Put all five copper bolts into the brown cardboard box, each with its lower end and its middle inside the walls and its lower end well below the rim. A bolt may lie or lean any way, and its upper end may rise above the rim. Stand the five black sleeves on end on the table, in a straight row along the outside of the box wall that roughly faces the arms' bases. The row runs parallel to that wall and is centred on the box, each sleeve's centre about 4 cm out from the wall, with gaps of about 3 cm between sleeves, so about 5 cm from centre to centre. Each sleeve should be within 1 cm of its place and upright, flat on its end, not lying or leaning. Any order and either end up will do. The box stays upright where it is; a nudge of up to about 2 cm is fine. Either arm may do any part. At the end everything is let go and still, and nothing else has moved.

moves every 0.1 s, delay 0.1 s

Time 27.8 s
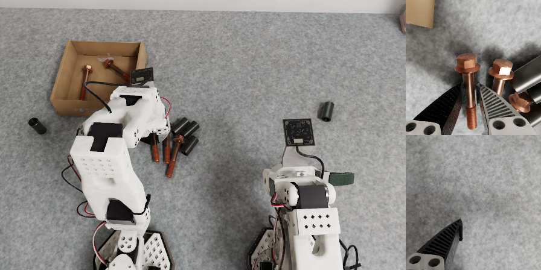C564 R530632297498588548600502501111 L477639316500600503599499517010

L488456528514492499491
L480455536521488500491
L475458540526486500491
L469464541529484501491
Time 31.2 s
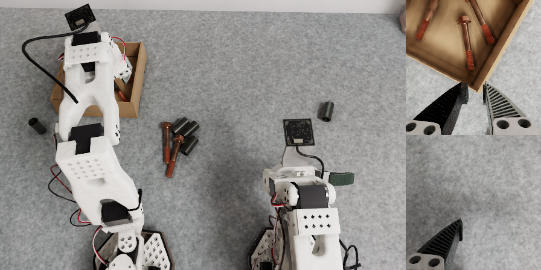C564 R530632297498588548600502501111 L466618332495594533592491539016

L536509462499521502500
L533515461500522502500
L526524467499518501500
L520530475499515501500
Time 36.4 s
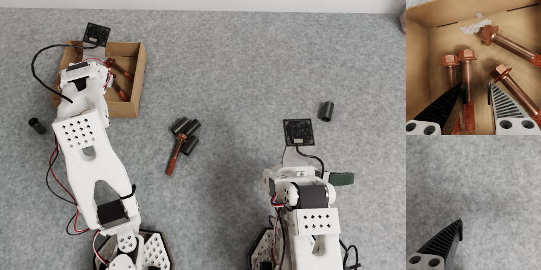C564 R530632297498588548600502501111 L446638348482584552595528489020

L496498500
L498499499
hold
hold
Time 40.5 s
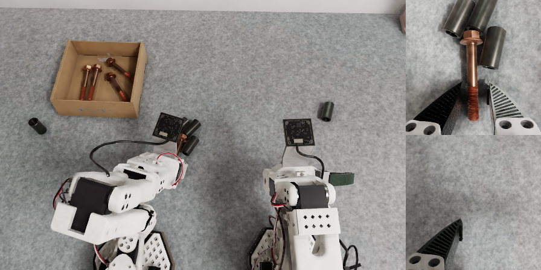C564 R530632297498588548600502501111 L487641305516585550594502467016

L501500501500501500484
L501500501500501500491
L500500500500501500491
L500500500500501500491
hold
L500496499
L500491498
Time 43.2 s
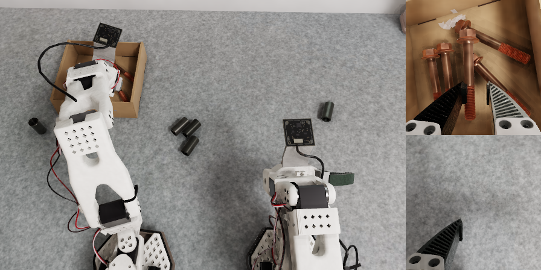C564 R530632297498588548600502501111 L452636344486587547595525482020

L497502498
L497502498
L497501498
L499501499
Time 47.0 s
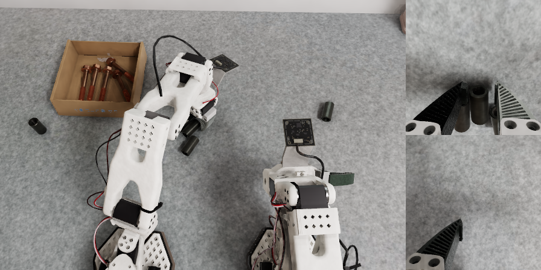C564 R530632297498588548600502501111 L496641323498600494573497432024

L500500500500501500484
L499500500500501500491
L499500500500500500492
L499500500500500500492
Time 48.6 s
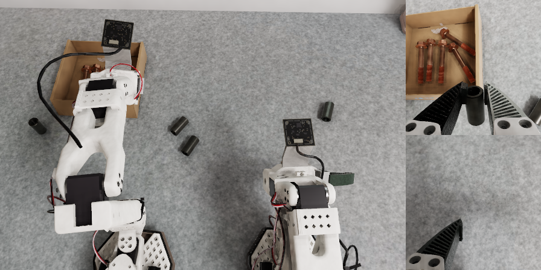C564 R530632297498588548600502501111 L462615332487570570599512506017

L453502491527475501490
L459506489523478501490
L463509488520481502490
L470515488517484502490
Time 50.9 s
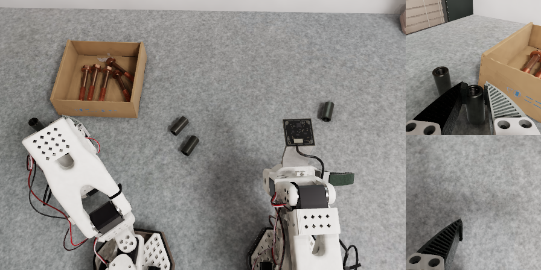C564 R530632297498588548600502501111 L432631324442519579580500560018

L500501499499500500511
L499501498
L504495493
L509487488
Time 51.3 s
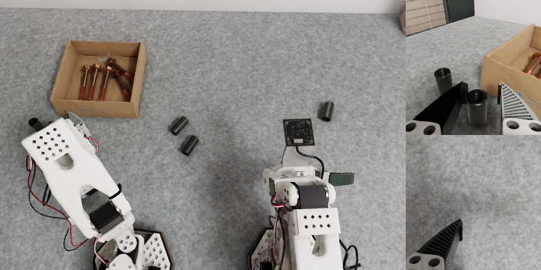C564 R530632297498588548600502501111 L432631323441519578580500560029

L518486492504500480500
L525489498509499461500
L530493503507500457500
L532496506505499457500
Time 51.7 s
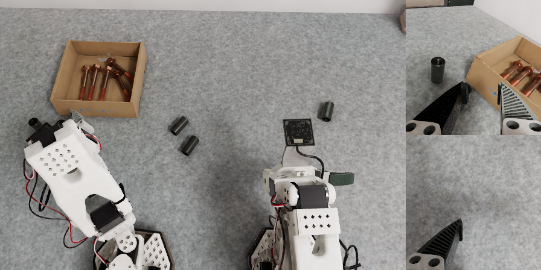C564 R530632297498588548600502501111 L440625321450536579568459561029

L533496506503498458500
L534498505500496460500
L535498505497494460500
L536499504494491460500
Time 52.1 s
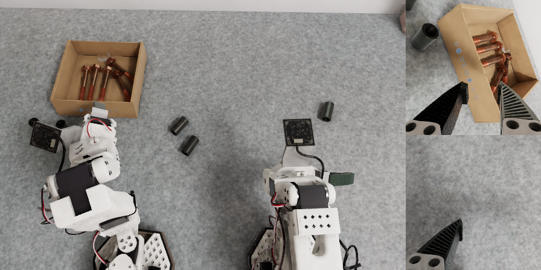C564 R530632297498588548600502501111 L454626323474561575523429566029

L538498504492488460500
L540499502488485462500
L541500500483481464500
L542502497480477467500
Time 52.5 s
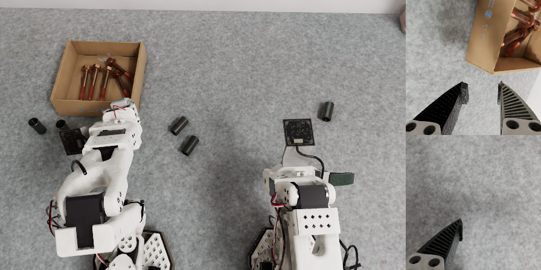C564 R530632297498588548600502501111 L469626323499581559463445575029

L539507495477474473500
L537510493476473480500
L526511496484483489500
L515512499493495497500
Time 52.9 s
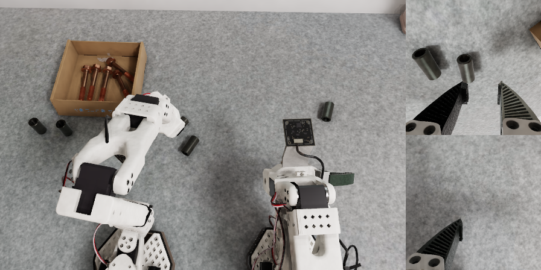C564 R530632297498588548600502501111 L482629321509593535426482565029

L507508499497498499500
L503502499
hold
hold
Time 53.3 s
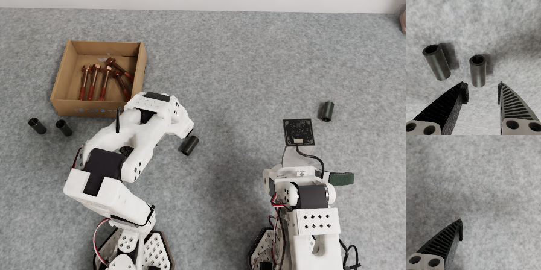C564 R530632297498588548600502501111 L485632320509595531423487563029

hold
hold
hold
hold
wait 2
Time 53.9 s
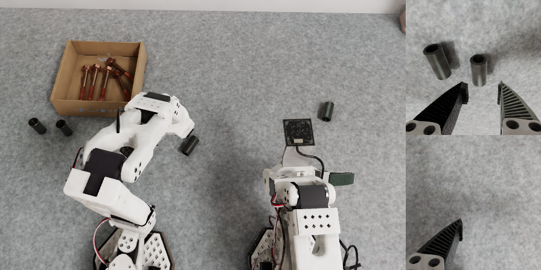C564 R530632297498588548600502501111 L485632320509595531424487563029

hold
L500504502
L500507504499499500500
L499514504
L500518506500498500500
L499516504
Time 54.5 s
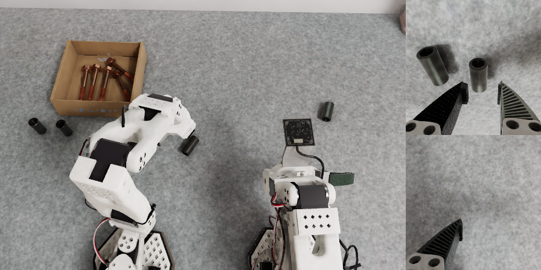C564 R530632297498588548600502501111 L485637322509595530423487563029

L499511503
L498505502500499500494
L496502501500498500494
L497500502500498500481
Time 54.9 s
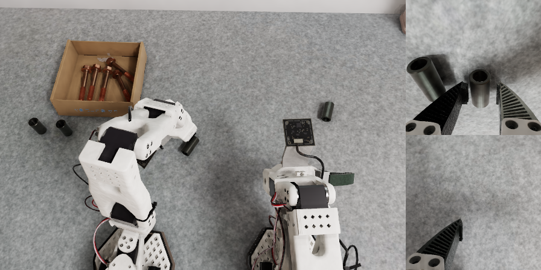C564 R530632297498588548600502501111 L486640322509595530423487563025

L498501501499499500484
L498501500499499500490
L498500500499499500492
L498500500499499500492
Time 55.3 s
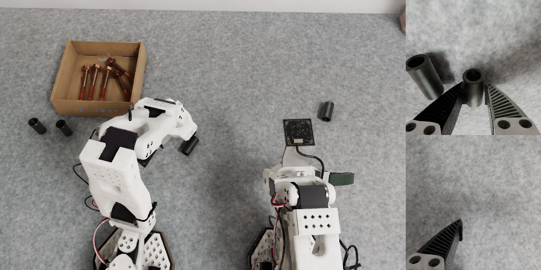C564 R530632297498588548600502501111 L486640323509595531423487562017

L498500501500499500492
L498501500
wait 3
L499491498
L499482497
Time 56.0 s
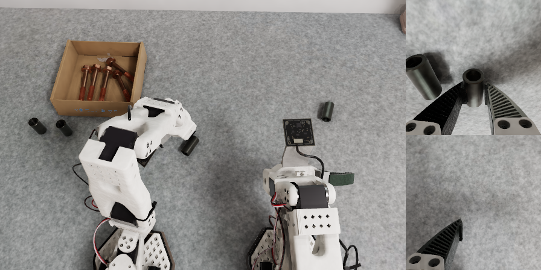C564 R530632297498588548600502501111 L485639323508595529422488562017

L491474499509515505490
L482470500516528512490
L476477500519533519490
L474484500521535525490
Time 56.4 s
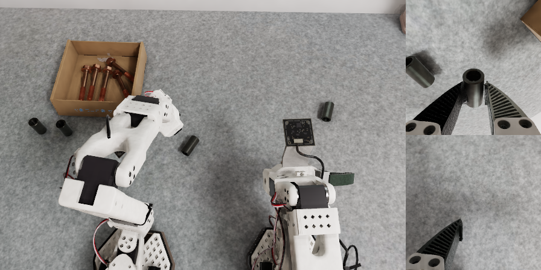C564 R530632297498588548600502501111 L478628323507589545452463579017

L473490500520532529490
L474493499519530533490
L475495498516527536490
L476497497513524539490
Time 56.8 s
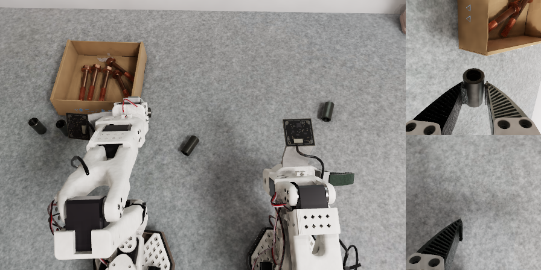C564 R530632297498588548600502501111 L467624324494573568517433573017

L476498496511521541490
L476500495508517542490
L477503495504514540490
L479506494501510539490
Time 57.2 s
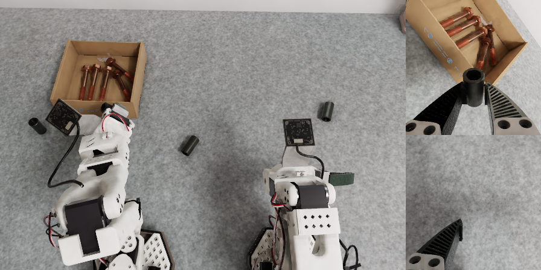C564 R530632297498588548600502501111 L457623323476552582572453551017

L480509494500508536490
L482513494498505532490
L484518497497502524490
L485521500498500518490
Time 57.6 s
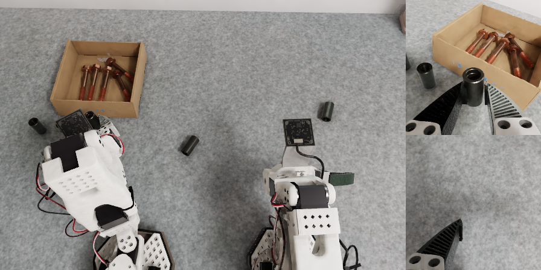C564 R530632297498588548600502501111 L449629321462539584589493545017

L489520502500499509490
L494517503
L498507502
hold
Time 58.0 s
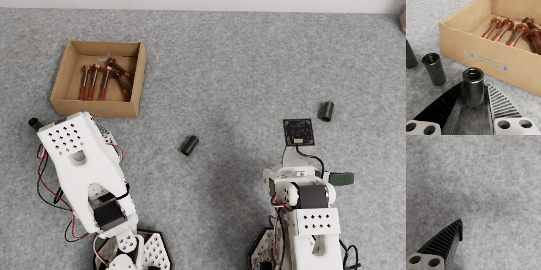C564 R530632297498588548600502501111 L446636322458537583589499546017

L500498501
hold
L498501500499500500490
L497503500498499499490
L498502501499499499514
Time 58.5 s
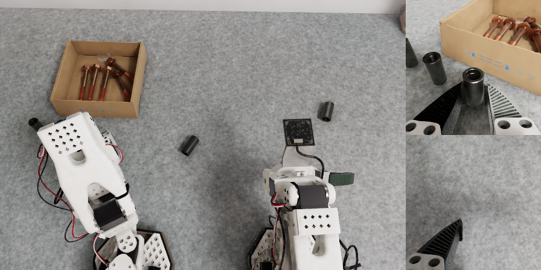C564 R530632297498588548600502501111 L446636322457538582589500546017

L499501501
L499501499500500500511
L498500499
L502493494500499500500
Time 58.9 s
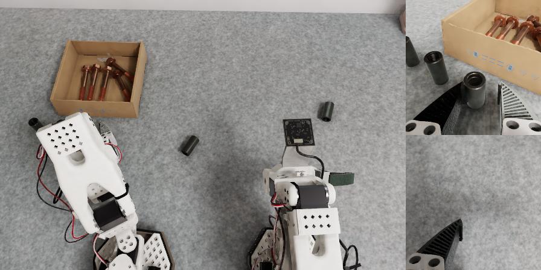C564 R530632297498588548600502501111 L445636322456538582588500547029

L505486489
L509485489503495484500
L512486491506490468500
L514492495506487461500
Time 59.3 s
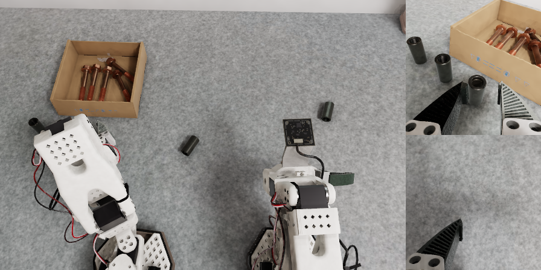C564 R530632297498588548600502501111 L447630318457543580580478555029

L514496499507485458500
L514498501506483458500
L514499501504482459500
L515499501502480459500
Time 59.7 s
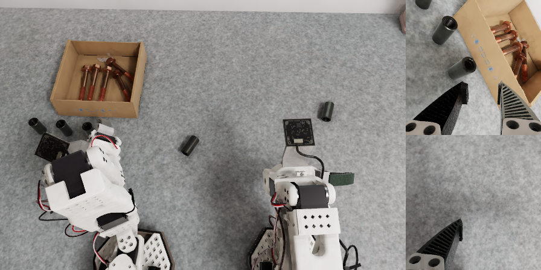C564 R530632297498588548600502501111 L451629317467557575541437566029

L517498502502479460500
L520498503500477460500
L522498503497476461500
L528498502494476462500
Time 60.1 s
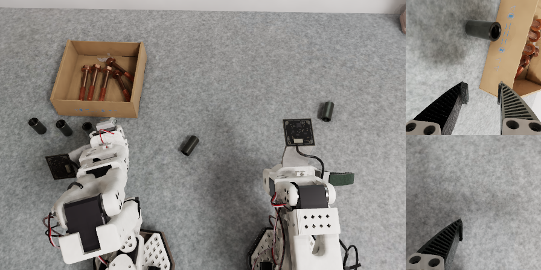C564 R530632297498588548600502501111 L459631317485576563463436568029

L534498502492474462500
L543498497488478467500
L550500492485482471500
L547502489486490480500
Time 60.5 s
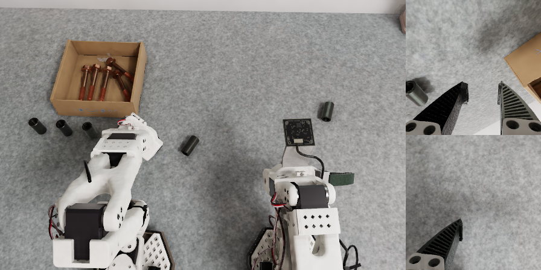C564 R530632297498588548600502501111 L477630315507587548417478552029

L542503486487497488500
L529504488492502494500
L519505492497507498500
L509504495499504500500
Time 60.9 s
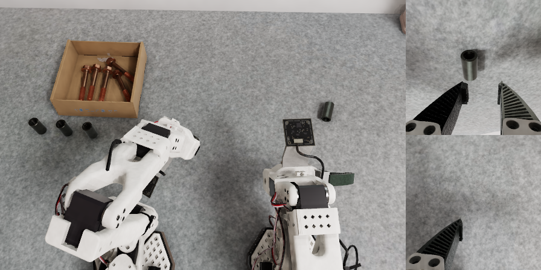C564 R530632297498588548600502501111 L489632311517591537416494554029

L503502498
L501501499
L501501498
L502500498
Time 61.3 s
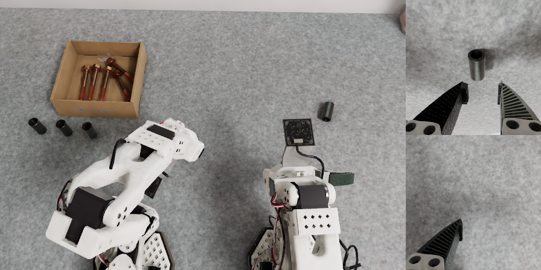C564 R530632297498588548600502501111 L490632311518591538417494555029

L501501498
hold
hold
hold
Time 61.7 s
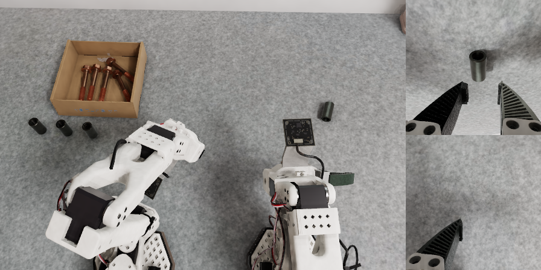C564 R530632297498588548600502501111 L490632311518591537417494555029

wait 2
L500504501
L500508502500499500500
L499515503499498500500
L499520504499497500500
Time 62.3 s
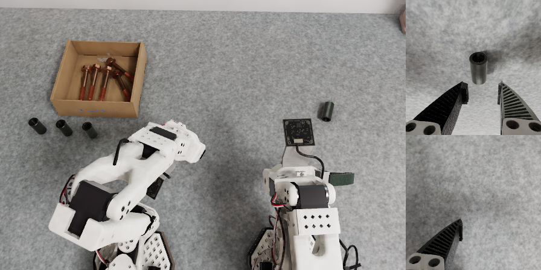C564 R530632297498588548600502501111 L491635312518591538416494554029

L499517503
L500512502
L498506502500499500493
L497502502499498501493
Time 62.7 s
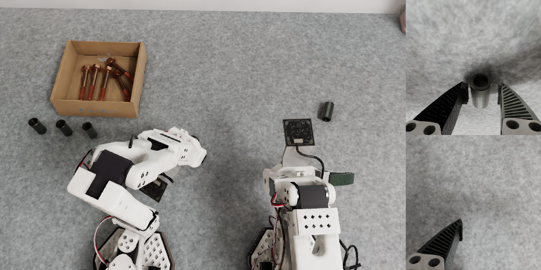C564 R530632297498588548600502501111 L491641311517592536416495554028

L497500502500499500481
L498500502500499500484
L498500501499499500490
L498500501500499500490
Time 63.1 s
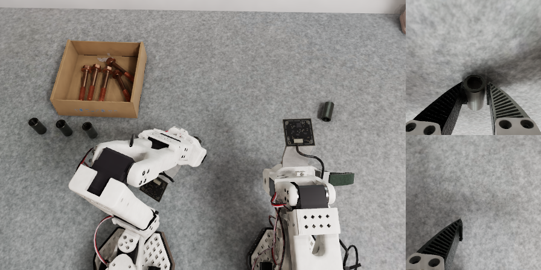C564 R530632297498588548600502501111 L491641312517592536416495553019

L498500502500499500490
hold
hold
hold
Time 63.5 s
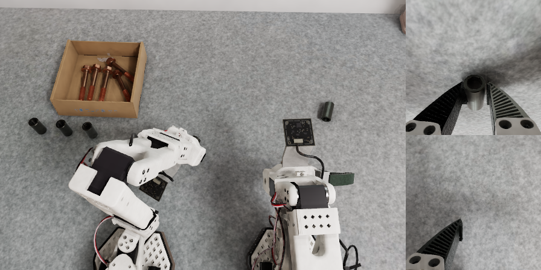C564 R530632297498588548600502501111 L490641312517592536415495553019

hold
L499493499501503501490
L498488498502505502490
L493487502511520508490
L488489503518534516490
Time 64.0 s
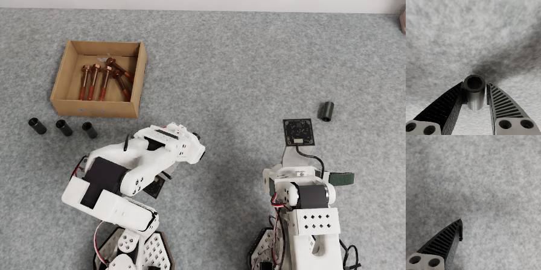C564 R530632297498588548600502501111 L489637313517590539425486564019

L484492505520536521490
L482494508521535525490
L480495507521533529490
L479496506520531532490
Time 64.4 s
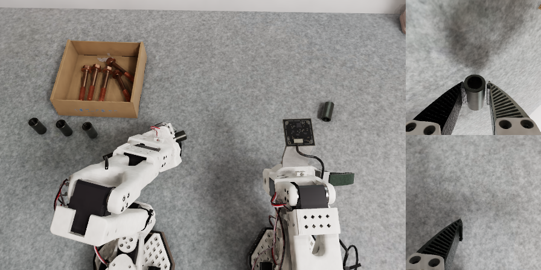C564 R530632297498588548600502501111 L481634316512580558481444581019

L478497506518528534490
L478499504515525537490
L478501502512523539490
L478501502510521540490
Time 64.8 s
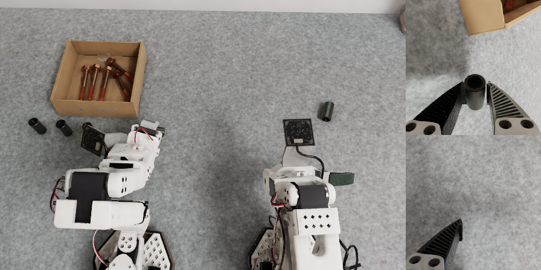C564 R530632297498588548600502501111 L472632320499566576547434558019

L478502502508518541490
L479502501506517542490
L480503501504515542490
L481504501503513541490
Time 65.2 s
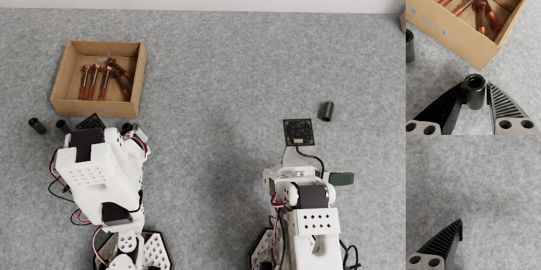C564 R530632297498588548600502501111 L464633320483552584591475534019

L486505501501507527490
L490506502500502513490
L495503502501501506490
hold
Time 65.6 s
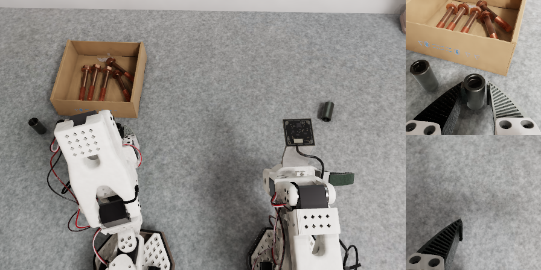C564 R530632297498588548600502501111 L459635321476546585596500527019

hold
hold
hold
R500500500500500500460 L498499502500499500490
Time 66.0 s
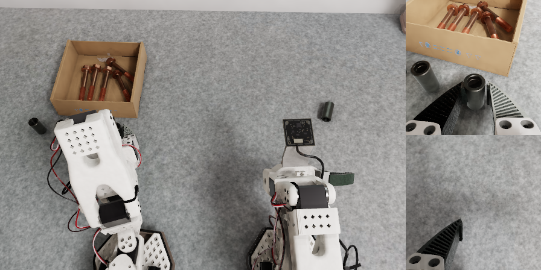C564 R530632297498588548600502501111 L459635321476546586596500527019

R500500500500500500460 L496499503500498499490
R500500500500500500460 L497501502
R500500500500500500469 L499502501
R500500500500500500481 L500502500500500499514
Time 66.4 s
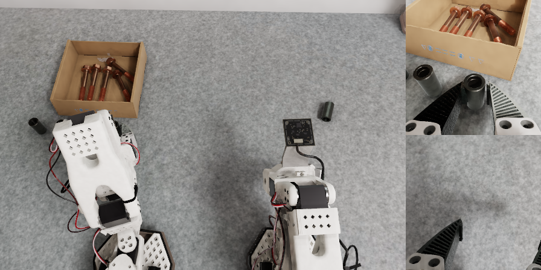C564 R530632297498588548600502501059 L458635322475546585596500528019

R500500500500500500492
R501497502500494496476 L499501500500499500509
R501494504501488493477 L498500500
R504492510501475484485 L500492495
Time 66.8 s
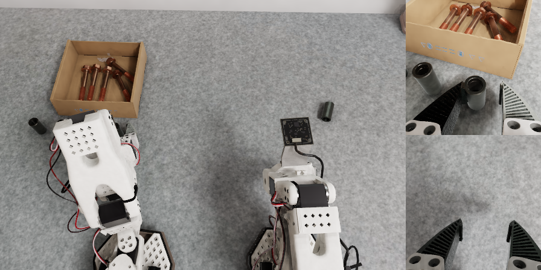C564 R530632297498587549600499507038 L458636322475546585596500528030

R506492516501463477500 L502486490
R509493518501461474500 L500484488498498499500
R511495520500460473500 L497483488496496498500
R513496521499459472500 L494485489496495498500
